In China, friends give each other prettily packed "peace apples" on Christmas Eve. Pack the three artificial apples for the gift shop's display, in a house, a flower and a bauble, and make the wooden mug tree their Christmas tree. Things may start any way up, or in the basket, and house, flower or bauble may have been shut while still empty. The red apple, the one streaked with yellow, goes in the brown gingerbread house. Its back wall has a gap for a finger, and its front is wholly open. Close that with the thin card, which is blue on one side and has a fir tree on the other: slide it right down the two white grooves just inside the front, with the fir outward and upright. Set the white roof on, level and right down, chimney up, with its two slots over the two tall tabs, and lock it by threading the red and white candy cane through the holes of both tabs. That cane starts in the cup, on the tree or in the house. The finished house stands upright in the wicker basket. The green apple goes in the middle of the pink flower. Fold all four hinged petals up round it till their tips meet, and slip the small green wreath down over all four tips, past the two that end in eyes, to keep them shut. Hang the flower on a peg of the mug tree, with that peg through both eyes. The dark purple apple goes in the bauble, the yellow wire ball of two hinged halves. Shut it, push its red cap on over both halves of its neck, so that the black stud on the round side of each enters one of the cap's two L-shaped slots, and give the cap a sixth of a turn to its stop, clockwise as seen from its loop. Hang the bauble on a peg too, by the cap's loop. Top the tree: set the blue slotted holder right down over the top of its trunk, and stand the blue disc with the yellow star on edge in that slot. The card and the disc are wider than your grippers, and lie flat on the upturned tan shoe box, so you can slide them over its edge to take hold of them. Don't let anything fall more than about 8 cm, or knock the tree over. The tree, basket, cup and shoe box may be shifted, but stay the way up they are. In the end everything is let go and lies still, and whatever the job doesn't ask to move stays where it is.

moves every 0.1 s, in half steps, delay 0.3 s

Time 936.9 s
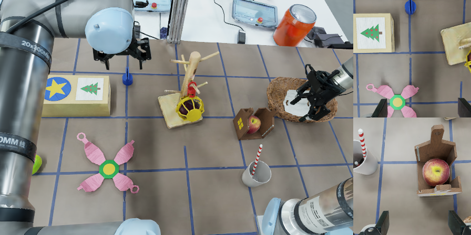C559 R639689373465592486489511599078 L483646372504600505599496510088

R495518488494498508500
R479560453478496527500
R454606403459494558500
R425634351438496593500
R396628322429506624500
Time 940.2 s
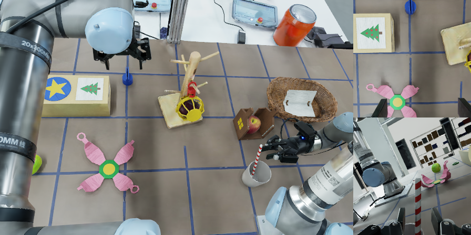C559 R608706337404501473475540588031 L483646372504600505599496510088

R482500495
R490500497500500500472
R496500498500500500472
R498498500500500500472
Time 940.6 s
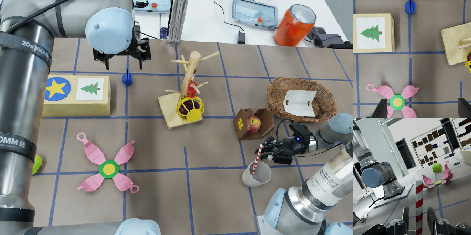C559 R604706336404501473475541588027 L483646372504600505599496510088

hold
R500498500500500500480
R500498500500500500491
R500500500500500500491
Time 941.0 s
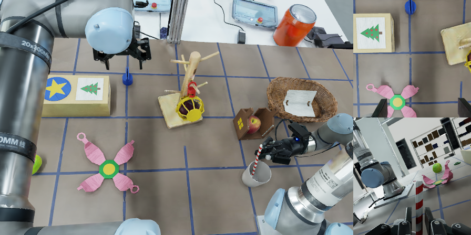C559 R604706336404501473475541588008 L483646372504600505599496510088

R500500500500500500491
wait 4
R500488502
R500476502
R500464504
R500458504
R500454506
R498454506
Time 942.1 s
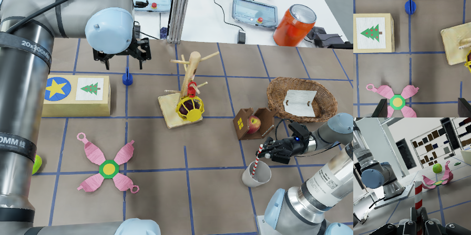C559 R604704336404501473475541588008 L483646372504600505599496510088

R498452506
R498452506
R500452504
R500450504
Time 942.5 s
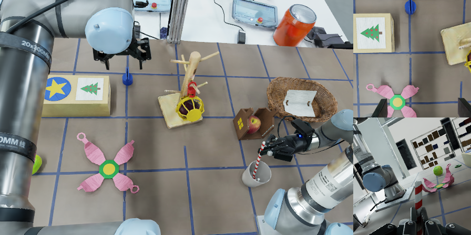C559 R603699337404501473475541588008 L483646372504600505599496510088

R500450504
R500452506
R500452506
R500452506
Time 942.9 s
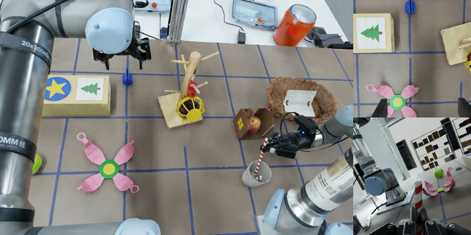C559 R603693337404501473475541588008 L483646372504600505599496510088

R500452506
R498450506
R498450506
R498452506
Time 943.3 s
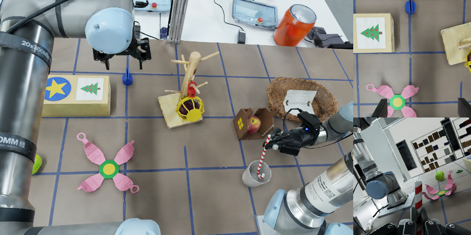C559 R603686338404501473475541588008 L483646372504600505599496510088

R500464504
R500476502
R500486502
R500492500
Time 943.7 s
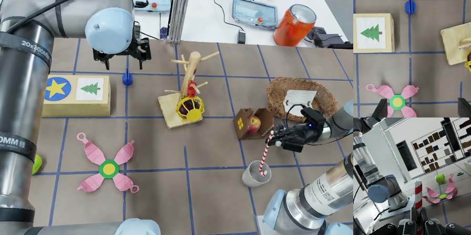C559 R603681338404501473475541588008 L483646372504600505599496510088

R500496500
hold
hold
hold
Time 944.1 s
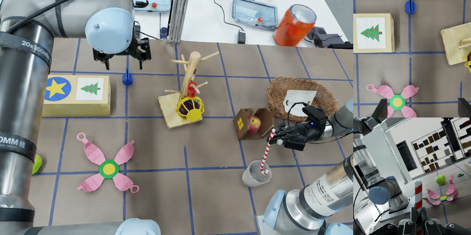C559 R603680338404501473475541588008 L483646372504600505599496510088

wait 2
R510500495508496492491
R541500484528484470491
R584498475550468437491
R630490474566460404491
R659480481571460386491
R653472491560468393491
R616474499543480420491
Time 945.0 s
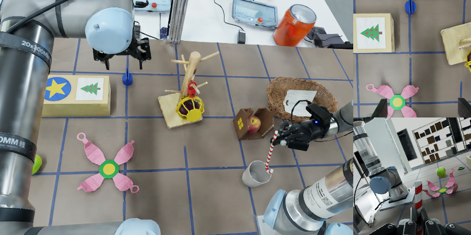C559 R611679335410526465473530591008 L483646372504600505599496510088

R576480503527490450491
R542488502514496473491
R520494503507498486491
R510498503502500494491
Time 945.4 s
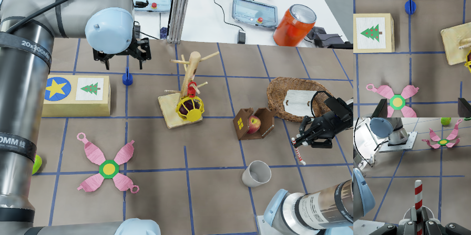C559 R625677335429562465472521594008 L483646372504600505599496510088

R504500500
hold
hold
R502504502500500500491
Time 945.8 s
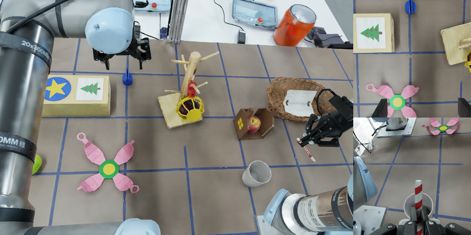C559 R628676335433567467473520594008 L483646372504600505599496510088

R508518504502500496491
R519536509504498492491
R533562516507498486491
R547584521509498479491
R560606528514496473491
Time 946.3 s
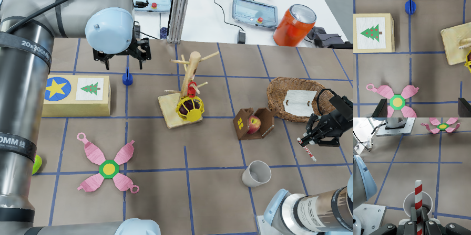C559 R628677335434568467473519594008 L483646372504600505599496510088

R574622532516498467491
R584634537518498463491
R592642540520498459491
R598644540521500455491
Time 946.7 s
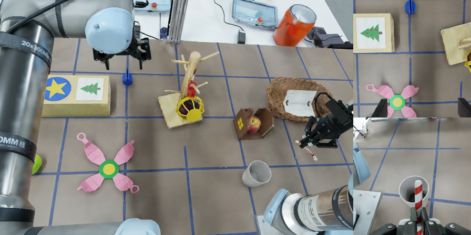C559 R636689339443577471474517595008 L483646372504600505599496510088

R602642540523500453491
R602634538523502451491
R602624536523504451491
R598612532523504451491
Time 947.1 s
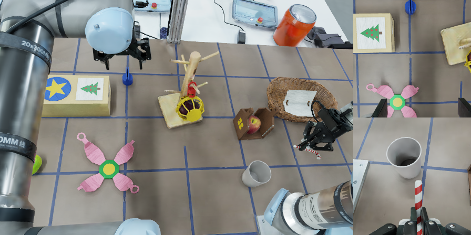C559 R648706344459588478476513596008 L483646372504600505599496510088

R593600528523506453491
R585586523523506455491
R577572519520508459491
R567558514518508463491
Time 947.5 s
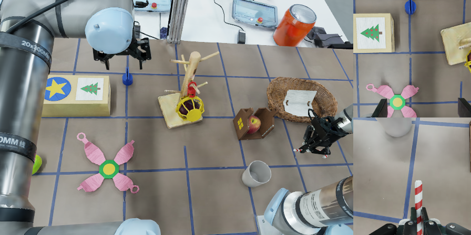C559 R659719348476596487480508598008 L483646372504600505599496510088

R556546509516506469491
R544534507514506475491
R530524504509504483491
R518516501507502488491
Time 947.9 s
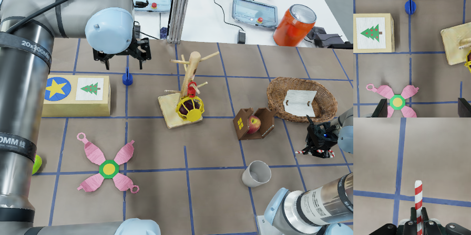C559 R669728351494600497484502599008 L483646372504600505599496510088

R508510498502502494491
R504506498
R500506498
R498504498
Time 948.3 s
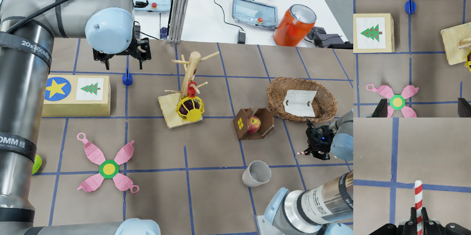C559 R672729351500600500485500599008 L483646372504600505599496510088

R498504498
R498502498
hold
hold
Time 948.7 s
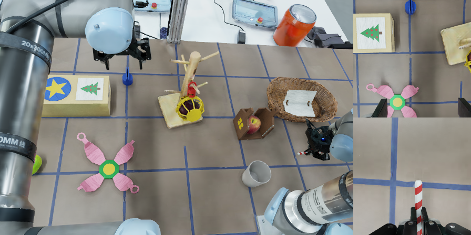C559 R672730351500600500486500599008 L483646372504600505599496510088

hold
R498512500
R500524500
R500534500
R500540502
R500542502
R500538502
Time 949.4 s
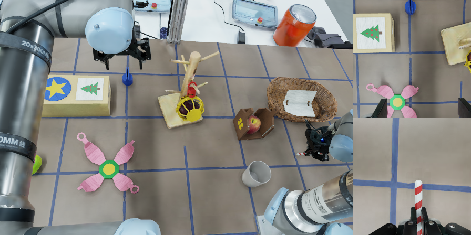C559 R672732351500600500486500599008 L483646372504600505599496510088

R500532502
R500526502
R500516500502500500517
R500510500502500500517
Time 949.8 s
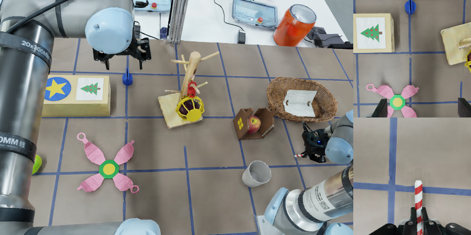C559 R672737351500600500486500599008 L483646372504600505599496510088

R500506500502500500516
R502502502500500500517
R502500502500500500515
hold
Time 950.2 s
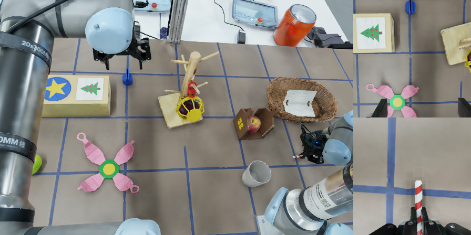C559 R672739351500600500486500599010 L483646372504600505599496510088

hold
hold
hold
hold
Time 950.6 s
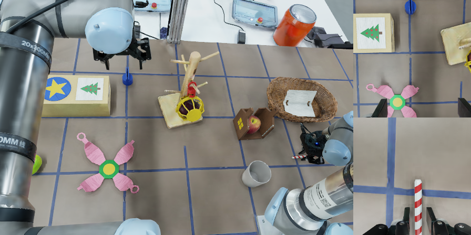C559 R672738351500600500486500599025 L483646372504600505599496510088

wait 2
R500490498
R500478500
R500466500
R500456500
R500452500
R500452500
R500464500
R500474500
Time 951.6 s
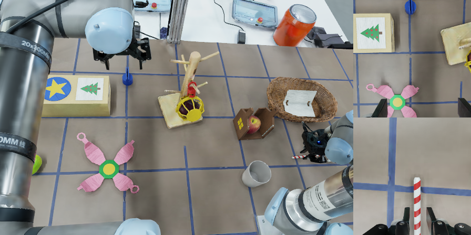C559 R672734351500600500486500599025 L483646372504600505599496510088

R500486500
R500492500
R500496500
hold
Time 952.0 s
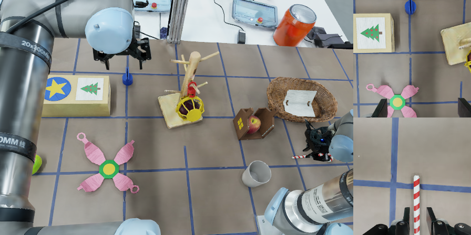C559 R672731351500600500486500599025 L483646372504600505599496510088

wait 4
L499508512
L495530548
L488566599498500502500
L483612655
L476664703496498504500
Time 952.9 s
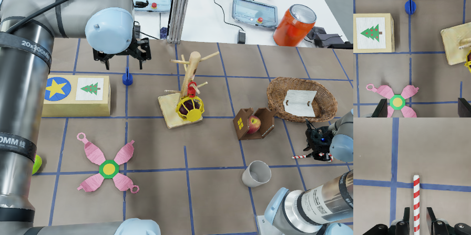C559 R672730351500600500486500599025 L483647373504600505599496510088

L480642669
L479682689496498504500
L476722697496498504500
L483684657
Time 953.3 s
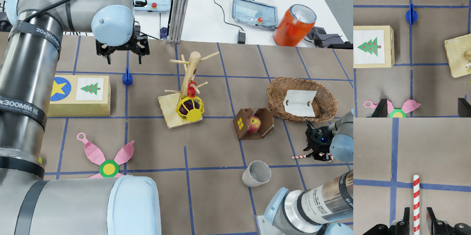C559 R672730351500600500486500599025 L480661391503600504599497511088

L480722663496498504500
L487666615
L487696619
L487712613496498502500
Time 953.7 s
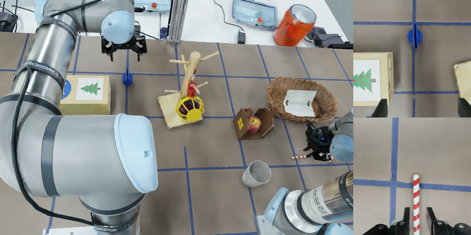C559 R672730351500600500486500599025 L478686414501600502599498512088

L488714605
L489684583
L493630556
L496580532
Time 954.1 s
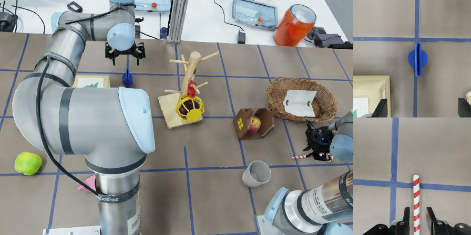C559 R672730351500600500486500599025 L476710428501600501599499512088

L497542516
L498520508
L498508504
hold
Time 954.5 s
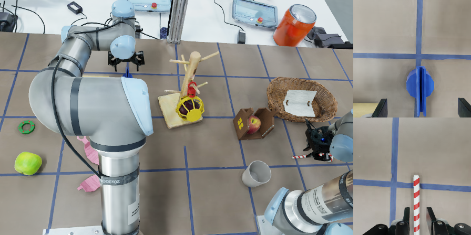C559 R672730351500600500486500599025 L476722433501600500599499513088

L500494500
L500492498
L500492498
L500492496
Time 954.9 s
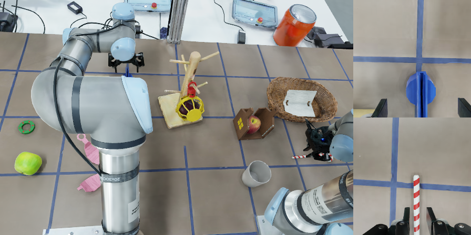C559 R672730351500600500486500599025 L475724434500600500599500513088

L500492498
L500494498
hold
hold
hold
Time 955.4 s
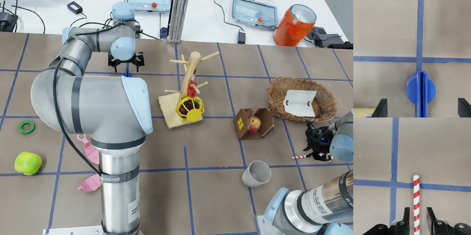C559 R672730351500600500486500599025 L475723433500600500599500513088

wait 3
L500514502500500502480
L500526502500500502480
L502538502498500502480
L502546502
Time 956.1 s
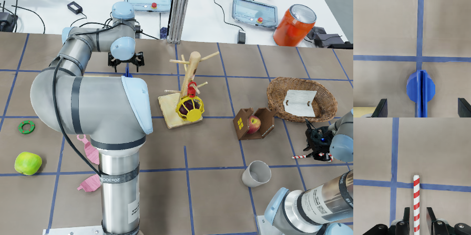C559 R672730351500600500486500599025 L475723433500600500599500513088

L504548502498500500489
L504550500
L504552500
L504552500
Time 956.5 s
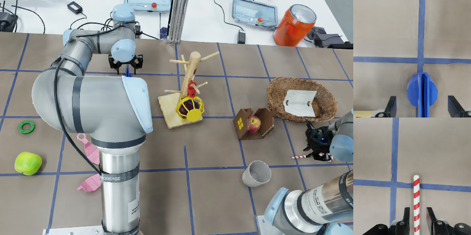C559 R672730351500600500486500599025 L475728434500600500599500513068

L504550500
L504548500
L504540500
L504530498
